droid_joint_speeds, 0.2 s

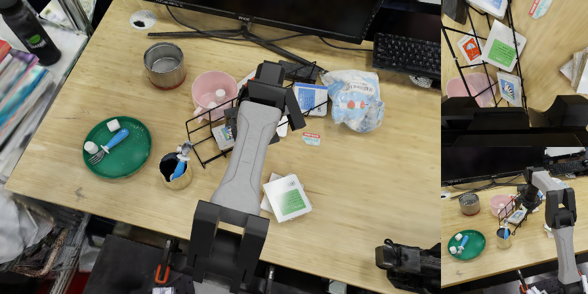R joints -1 130 121 -67 -6 56, 476 50 92, 25 11 -96, -80 -54 -26, 58. Camera 151 -7 753, 40 11 -91, 26 -97 0

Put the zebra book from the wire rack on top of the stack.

[0.05, 0.37, 0.66, -0.33, -0.02, -0.01, 0.21]
